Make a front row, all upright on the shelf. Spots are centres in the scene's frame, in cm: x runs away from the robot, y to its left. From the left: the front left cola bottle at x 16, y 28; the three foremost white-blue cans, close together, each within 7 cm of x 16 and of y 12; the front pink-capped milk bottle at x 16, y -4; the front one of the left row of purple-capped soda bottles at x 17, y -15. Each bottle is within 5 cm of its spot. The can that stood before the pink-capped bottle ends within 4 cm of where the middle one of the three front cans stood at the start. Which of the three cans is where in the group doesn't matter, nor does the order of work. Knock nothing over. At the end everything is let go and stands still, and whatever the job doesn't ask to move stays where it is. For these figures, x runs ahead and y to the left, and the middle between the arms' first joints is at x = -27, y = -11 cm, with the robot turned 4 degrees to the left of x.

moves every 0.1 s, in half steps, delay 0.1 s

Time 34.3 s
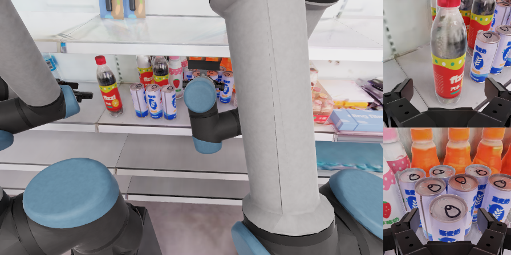C543 R514594414510541591599500489070 L415589391556547568578499437085

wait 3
R499492492504502500500
R496486483508502499500
R502466458520508498500
R509448437531512495500
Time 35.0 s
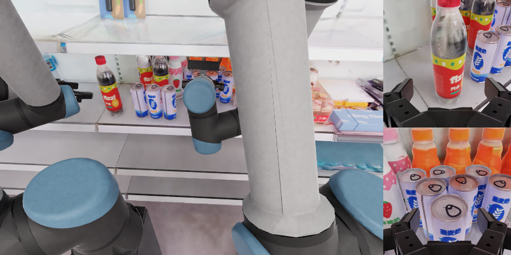C543 R513592413511539591599500488070 L415589391556547568578499437085

R534428425539516494500
R557412419543520492500
R589420435543520492500
R614430450541520492500
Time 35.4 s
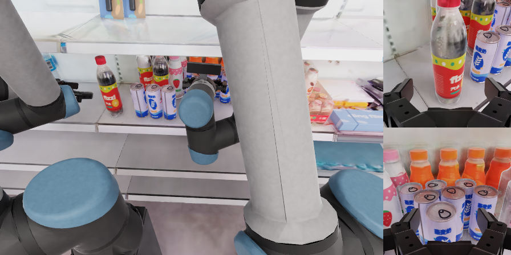C543 R517583404518523596598500482070 L415589391556547568578499437085

R632454472537518492480
R642474487533518491480
R623488495527514493480
R600496500521512494490
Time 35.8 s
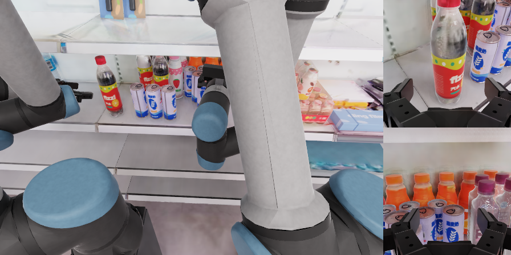C543 R531578401525509596597501475064 L415589391556547568578499437085

R568500501513508495492
R542502500506504497500
R522502500
R512502499
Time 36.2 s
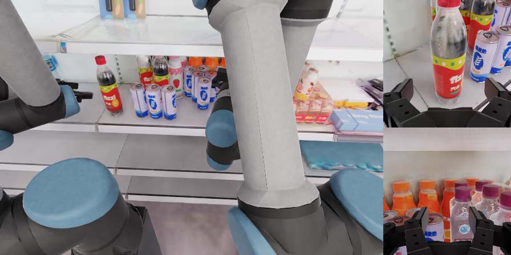C543 R540578402528502596596501472050 L415589391556547568578499437085

R506502499
R504502498
hold
hold
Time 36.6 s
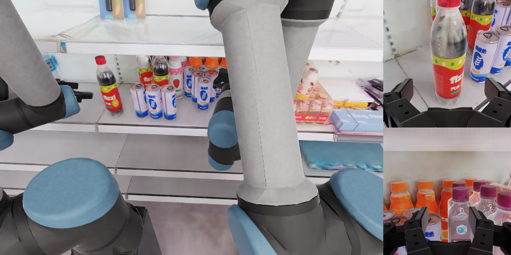C543 R541578401529502596596500471050 L415589391556547568578499437085

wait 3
R507498511502502500500
R514498520502504500500
R535496550504510498500
R554496576504514498500
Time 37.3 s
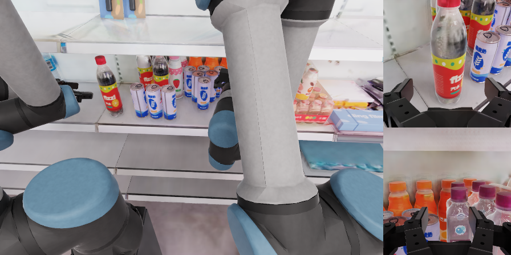C543 R542578403530502596596500470050 L415589391556547568578499437085

R562494595504516498500
R565494607504518498500
R554492596502514498500
R542492581502512498500
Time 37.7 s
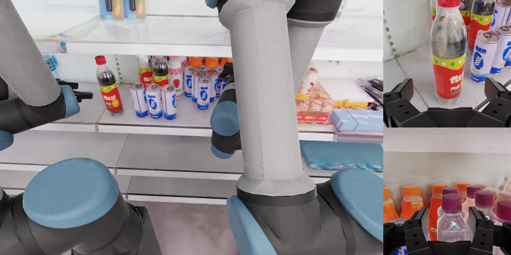C543 R550577414536500593593500464050 L415589391556547568578499437085

R530494559502508500500
R520494542
R511496525500504500460
R506496515500502500460
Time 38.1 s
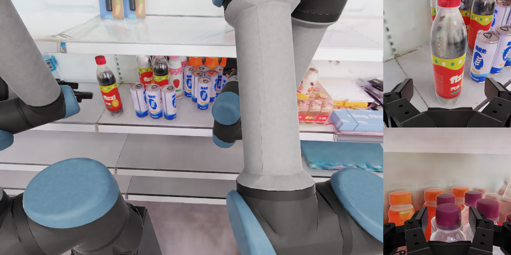C543 R553577420539499592592500461050 L415589391556547568578499437085

R503498508500502500460
R502496504
R500496502502500500462
R500496500502500500469
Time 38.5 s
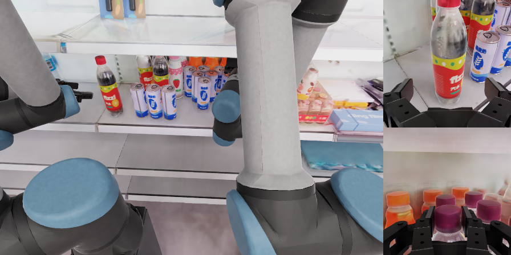C543 R553577422540500592592500460031 L415589391556547568578499437085

R500494500502500500469
R500490498500500500469
R500490498
R500488498
R498490498
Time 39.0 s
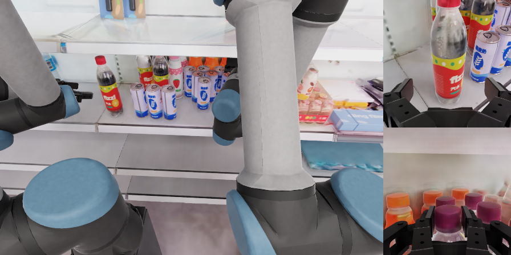C543 R553576422540499592592500460031 L415589391556547568578499437085

R498494498
R498496498
hold
hold
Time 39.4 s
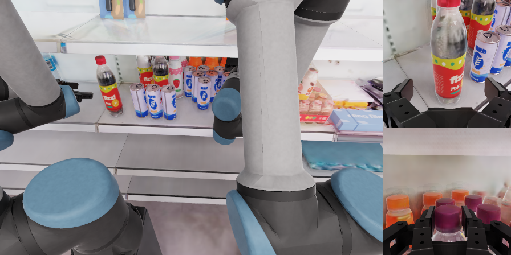C543 R553575421540499592592500460031 L415589391556547568578499437085

hold
R495498489500498500490
R490500481500496500490
R474500457500490500490
R459500435502484500490
R441500415502478500490
R428498404502476500490
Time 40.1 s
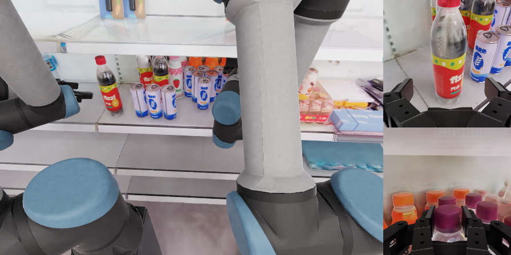C543 R551575417537500593593500463031 L415589391556547568578499437085

R423498406500476500490
R423500409500476500490
R435502427500480500490
R448504442500484500490
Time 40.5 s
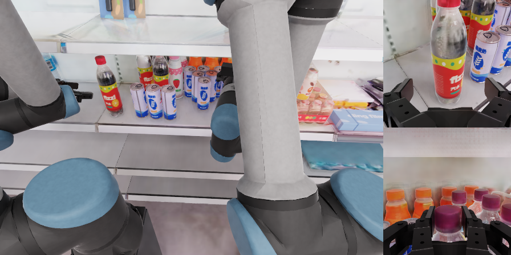C543 R541575405526499596597500474031 L415589391556547568578499437085

R464510460500488500490
R476514475500492500490
R485512486500496500540
R493512493500498500540
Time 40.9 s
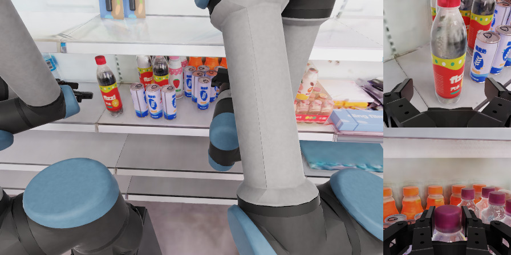C543 R537575400522499598598500478031 L415589391556547568578499437085

R496510498498498500540
R498508498498500500540
R500506500498500500538
R500506500498500500523
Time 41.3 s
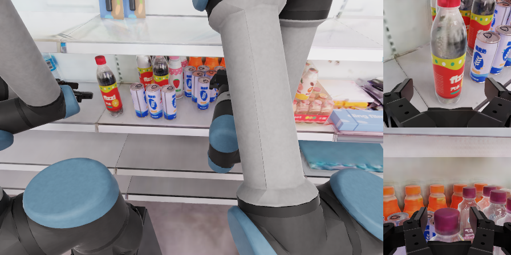C543 R536576399521499598598500479065 L415589391556547568578499437085

R500506500498500500510
R500506500
R500504500
hold
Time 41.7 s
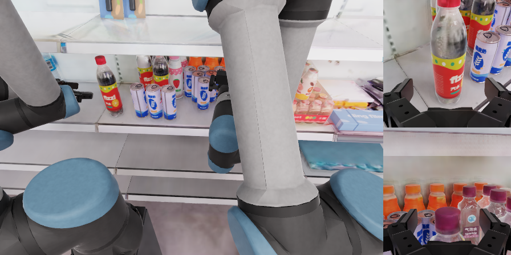C543 R536576399521499598598500479075 L415589391556547568578499437085

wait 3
R501496492496500502500 L512498497
R500492482492500503500 L525494493
R501478454477502506500 L560486486502502498500
R501468430467504509500 L589478479504504498500
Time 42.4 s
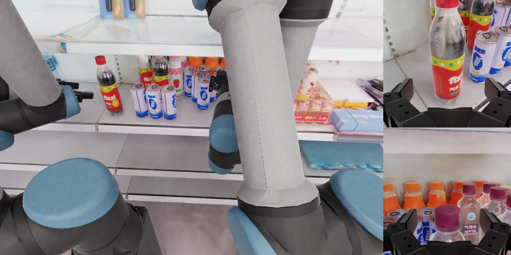C543 R536577399521502598598500479075 L416589391556547568578499437085

R503458410457506512500 L617472476506504497500
R505454398450508513500 L633468476506506497500
R505454398450508513500 L655464482507506495500
R506456400453508511500 L672460486507508495500
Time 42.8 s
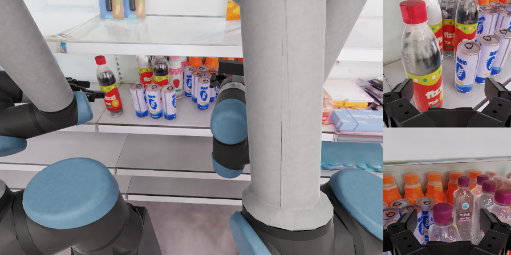C543 R536572388523522595597500476075 L431585388558545568576500435085

R506460406457508512500 L688458494509508493500
R505462412459508510500 L699456497509508493500
R507460418461506510500 L707456502509508491500
R506458424463506510500 L711454504509508491500
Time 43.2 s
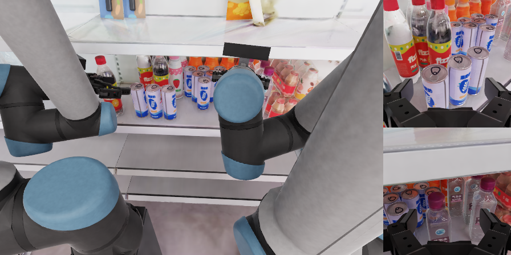C543 R537567378525541588596500473075 L453581388561542567574500433085

R506452428461508512500 L713456506509506491466
R505448434461508512500 L712456508509506489466
R506434442458510514500 L712460510509500489466
R505422450456512516500 L712464510509496489467
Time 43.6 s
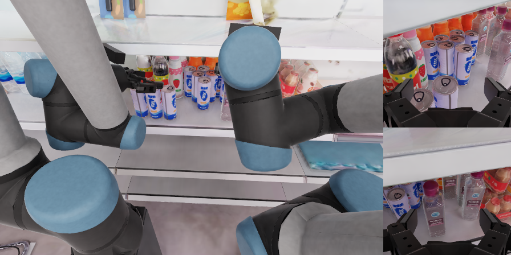C543 R537562370525556579595499470075 L479576390564537567572500431069

R508402461450516519500 L694474514509486491481
R509384471443520522500 L671480518507476493500
R510362485437524528500 L624490523507464495500
R513344495430528531500 L581498529507454495500
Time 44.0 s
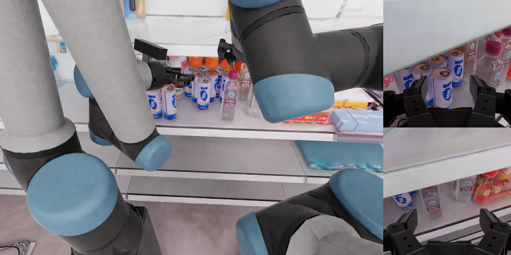C543 R538551366525574563593499464075 L502573392561533572576500436051

R512344505434528531500 L516508540507442495500
R511350511438526532500 L465516551506432497500
R509378511451522527500 L416528558508422497500
R507406511462518520500 L385538562508414497500
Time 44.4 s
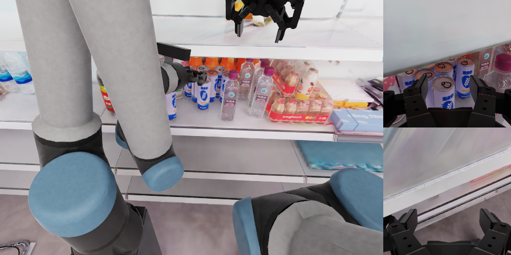C543 R539533367520591537589500454075 L503574398541530586590500457051

R505438509476512514500 L383552562512418497500
R503462506487508509500 L391564561519424496500
R502478504493504505500 L422558552518440498500
R500488502 L447548545516452498500
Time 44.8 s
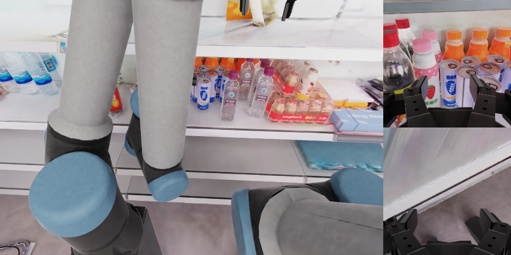C543 R540527368516595527587500450075 L491579405514526596599501485051

R500492502 L469534529510470499500
R500494500 L482520518506482499500
R500494500 L491512509502490500500
L495506506
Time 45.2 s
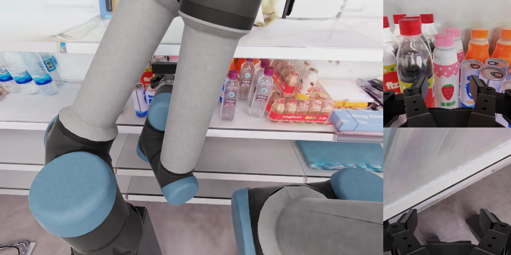C543 R540526368515595526586500449075 L486584409499521598600500501051

L498504504
hold
hold
hold
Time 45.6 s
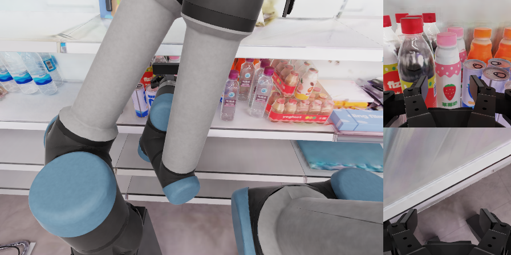C543 R540526368515595526586500449075 L486584409498521598600500502051

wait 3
L505498507504494500500
L508498515506486499500
L518492542514466501500
L527486565520448502500
L526478593524432504500
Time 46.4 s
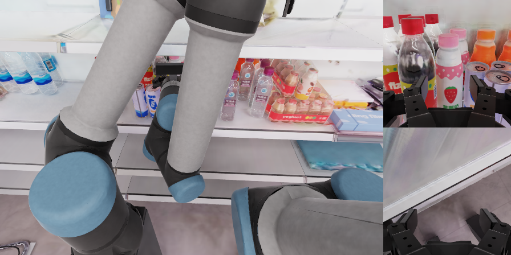C543 R540525368515595527586500449075 L487584413489517598599501511051

L523470611525422507500
L506466617521426506500
L489462620517432508500
L479468600512448505500
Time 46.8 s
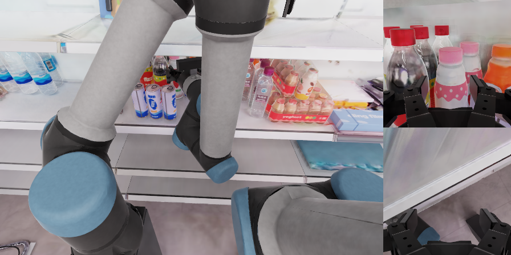C543 R540526368515595527586500449075 L489582424462509592593500538051

L473474584508462505500
L476482560504474502500
L480488542502484500500
L487494525502490500460
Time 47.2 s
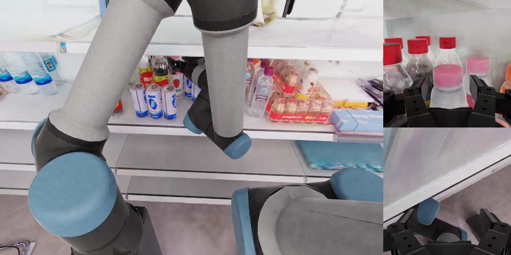C543 R540526368515595527586500449075 L486579435445504583584501555051

L493494513500494500460
L497494508502496500460
L500496502500498500460
L500494500500500498460
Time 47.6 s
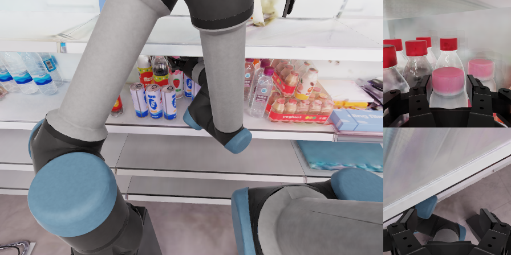C543 R540526368515595527586500449075 L485579437443504582582501557041

L500494500500500498460
L500492498500500498460
L500490498
L500490498
